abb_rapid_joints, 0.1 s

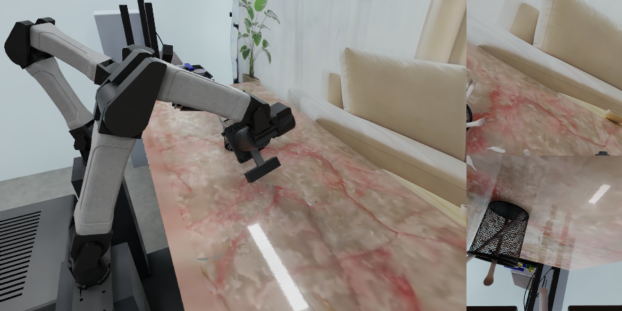R joints 8 116 88 -48 -53 91, 391 -7 160, 5 81 -59, -96 -12 -24, 5. L joints -38 68 41 14 -30 -41, 343 33 223, 97 -12 -19, 0 -83 55, 38. Camera 142 -631 530, 32 76 -56, 92 -39 0
T_ROB_R: MoveAbsJ [7.8,115.6,88.4,-48.0,-52.7,91.3], vmax, fine, tool0;
T_ROB_R: g_MoveTo 4.7;
T_ROB_L: MoveAbsJ [-37.8,67.6,41.1,13.7,-29.9,-40.6], vmax, fine, tool0;
T_ROB_L: g_MoveTo 37.6;

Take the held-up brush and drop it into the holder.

T_ROB_R: MoveAbsJ [7.0,111.9,88.0,-47.9,-53.4,91.0], vmax, fine, tool0;
T_ROB_R: g_MoveTo 0.0;
T_ROB_L: MoveAbsJ [-36.6,69.7,42.9,14.7,-29.5,-41.1], vmax, fine, tool0;
